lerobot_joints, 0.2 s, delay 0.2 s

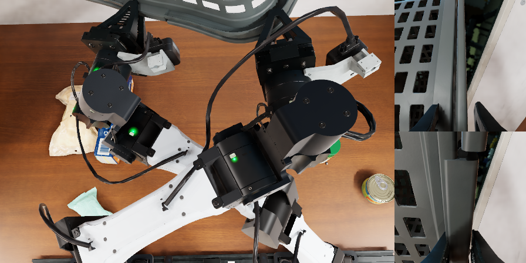R joints 61 130 134 23 77 46, 401 131 467, 95 -30 10, 0 -31 -95, 18. L joints -67 102 121 -17 -69 75, 318 -78 531, 100 4 1, 2 -28 -96, 26. Camera 24 34 895, 36 0 -93, -2 -100 -1
{"right_j1.pos": 61.3, "right_j2.pos": 129.6, "right_j3.pos": 133.8, "right_j4.pos": 23.2, "right_j5.pos": 77.2, "right_j6.pos": 45.8, "right_grip.pos": 18, "left_j1.pos": -66.9, "left_j2.pos": 102.4, "left_j3.pos": 120.6, "left_j4.pos": -16.7, "left_j5.pos": -68.7, "left_j6.pos": 75.5, "left_grip.pos": 27}

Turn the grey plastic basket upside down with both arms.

{"right_j1.pos": 61.3, "right_j2.pos": 129.5, "right_j3.pos": 133.6, "right_j4.pos": 22.6, "right_j5.pos": 76.5, "right_j6.pos": 46.5, "right_grip.pos": 0, "left_j1.pos": -67.0, "left_j2.pos": 102.5, "left_j3.pos": 120.3, "left_j4.pos": -16.2, "left_j5.pos": -68.8, "left_j6.pos": 76.1, "left_grip.pos": 52}
